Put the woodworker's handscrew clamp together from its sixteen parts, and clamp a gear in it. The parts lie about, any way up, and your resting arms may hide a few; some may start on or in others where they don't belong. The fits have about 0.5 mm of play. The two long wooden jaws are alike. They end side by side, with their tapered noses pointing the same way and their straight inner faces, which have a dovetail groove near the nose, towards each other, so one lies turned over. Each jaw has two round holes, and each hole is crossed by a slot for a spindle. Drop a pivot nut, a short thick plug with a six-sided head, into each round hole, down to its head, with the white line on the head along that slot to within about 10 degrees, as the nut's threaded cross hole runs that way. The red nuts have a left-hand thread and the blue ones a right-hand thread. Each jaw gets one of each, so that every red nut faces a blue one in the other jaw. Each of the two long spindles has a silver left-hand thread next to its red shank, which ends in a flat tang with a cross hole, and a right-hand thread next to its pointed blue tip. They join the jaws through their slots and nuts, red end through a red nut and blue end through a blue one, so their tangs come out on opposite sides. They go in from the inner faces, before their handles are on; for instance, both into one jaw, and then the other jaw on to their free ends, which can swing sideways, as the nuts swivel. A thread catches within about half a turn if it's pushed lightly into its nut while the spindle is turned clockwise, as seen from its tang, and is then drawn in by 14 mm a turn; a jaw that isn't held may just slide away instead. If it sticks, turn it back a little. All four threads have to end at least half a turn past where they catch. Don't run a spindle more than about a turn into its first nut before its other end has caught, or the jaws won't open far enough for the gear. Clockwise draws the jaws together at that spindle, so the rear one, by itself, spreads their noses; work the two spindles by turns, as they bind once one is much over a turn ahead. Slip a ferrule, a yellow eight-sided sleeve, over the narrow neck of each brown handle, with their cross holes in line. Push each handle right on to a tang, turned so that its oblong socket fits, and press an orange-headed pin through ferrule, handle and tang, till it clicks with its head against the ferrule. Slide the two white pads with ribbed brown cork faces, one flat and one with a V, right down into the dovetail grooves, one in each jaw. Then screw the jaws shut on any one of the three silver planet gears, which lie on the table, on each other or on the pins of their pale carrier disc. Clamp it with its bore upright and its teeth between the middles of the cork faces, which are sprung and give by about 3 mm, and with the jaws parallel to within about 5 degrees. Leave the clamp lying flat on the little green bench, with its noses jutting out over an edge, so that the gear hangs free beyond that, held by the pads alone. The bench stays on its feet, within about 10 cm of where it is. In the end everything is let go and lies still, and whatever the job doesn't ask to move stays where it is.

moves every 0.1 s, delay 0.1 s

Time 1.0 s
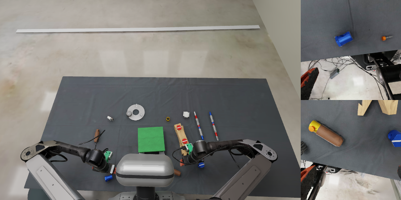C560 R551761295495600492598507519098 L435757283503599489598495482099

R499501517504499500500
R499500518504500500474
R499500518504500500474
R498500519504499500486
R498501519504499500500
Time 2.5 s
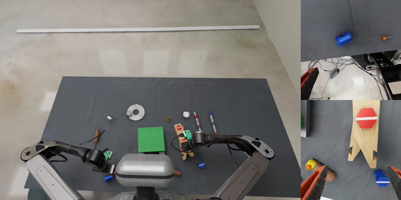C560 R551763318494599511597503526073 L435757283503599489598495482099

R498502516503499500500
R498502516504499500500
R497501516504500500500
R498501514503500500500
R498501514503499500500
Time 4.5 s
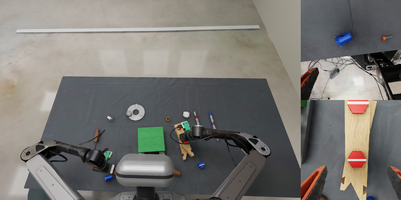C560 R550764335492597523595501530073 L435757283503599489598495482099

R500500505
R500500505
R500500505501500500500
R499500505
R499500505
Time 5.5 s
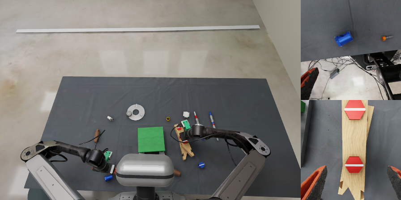C560 R550764337492597524595500530073 L435757283503599489598495482099

R499500503
R499500503
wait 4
R498505502501500500490
R497511504501501500490
R496513502500501501494
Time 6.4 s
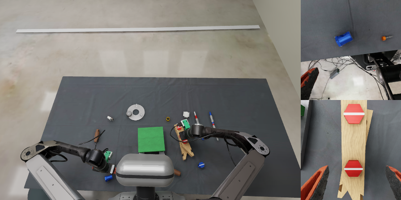C560 R550765339492596526595500530066 L435757283503599489598495482099

R497514501
R498515501
R499516502
R499511500
R499511501
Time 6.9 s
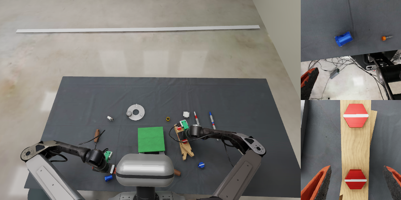C560 R549772340492596526596500529063 L435757283503599489598495482099

R498513502
R498516502
R498511500
R499511500
R499513502
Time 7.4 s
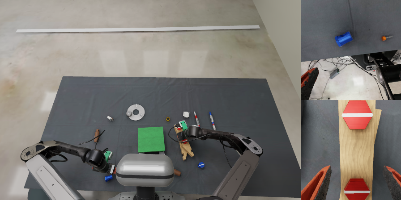C560 R548777342492596526596500529063 L435757283503599489598495482099

R498516502
R498511501
R498510501
R499512502
R499515502
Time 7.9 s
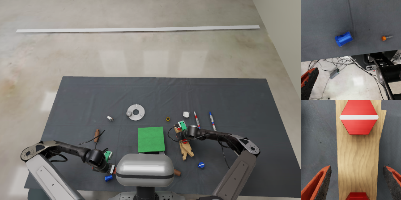C560 R548782343491596526596500529063 L435757283503599489598495482099

R498513501
R498511500
R499506500
R500503499
R500501500499500500460
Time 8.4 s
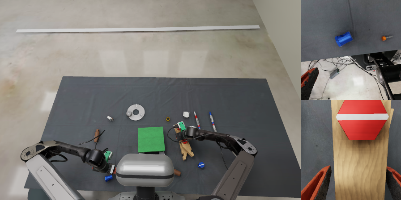C560 R547787344491596526596501529063 L435757283503599489598495482099

R500501500499500500460
R499500500500500500460
R500500499500500500460
R499500499500500500460
R500500499500500500460
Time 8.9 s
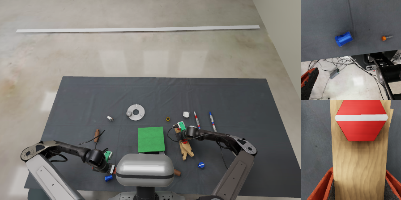C560 R547787344492596526596500529046 L435757283503599489598495482099

R500494499
R500488498
R499484498
R499482501
R497480507
R495479507503499500490
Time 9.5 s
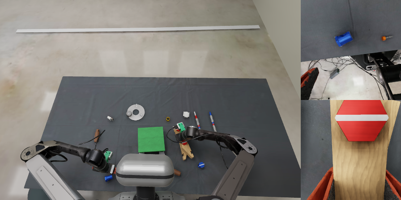C560 R546785342491597523595502530046 L435757283503599489598495482099

R492479506502498500490
R489478506503498500490
R487478506503498500490
R487478506503497500490
R491483506503498500490
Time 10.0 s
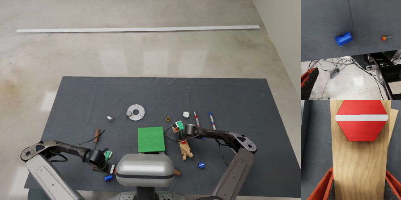C560 R543779341491597522595501531046 L435757283503599489598495482099

R491484506503498500490
R490483505503498500490
R487481504503498501490
R486480505503498501490
R487481505503497500490
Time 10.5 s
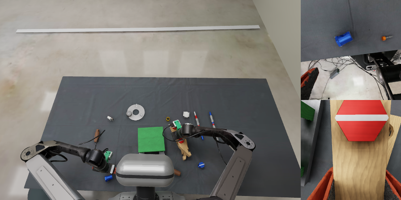C560 R538775341491597522594501533046 L435757283503599489598495482099

R486481505503497500490
R486481504502498500490
R485482505503497500490
R485484506503496500490
R484485505503496500490
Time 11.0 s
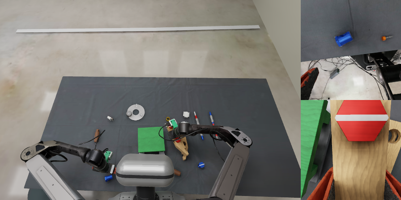C560 R532770341490597522593502537046 L435757283503599489598495482099

R485485505503496500490
R485485506503496500490
R485485506503496500490
R488486506503497500490
R487488506502496500490
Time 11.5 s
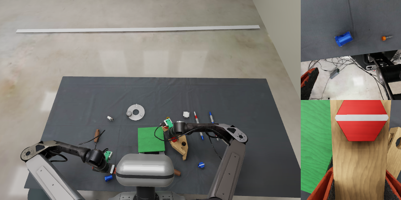C560 R525767340488597521590502543046 L435757283503599489598495482099

R486490506502495500490
R484491506503495500490
R483491504503495500490
R483490504502494500490
R483490504502494500490
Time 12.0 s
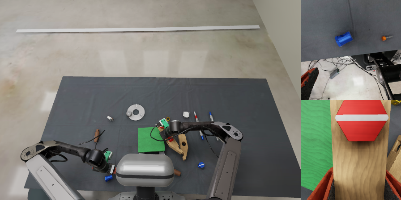C560 R519766340487597520587502550046 L435757283503599489598495482099

R484490505503495500490
R484492504503495501490
R484493504503494501490
R483494504502494500490
R482494504502495500490
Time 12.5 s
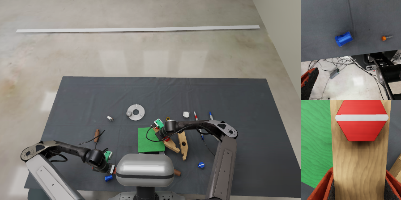C560 R512765340485597519582501557046 L435757283503599489598495482099

R481495502502494501490
R482495502502494501490
R484495502502495501490
R484496503502496500490
R483498503502497500490
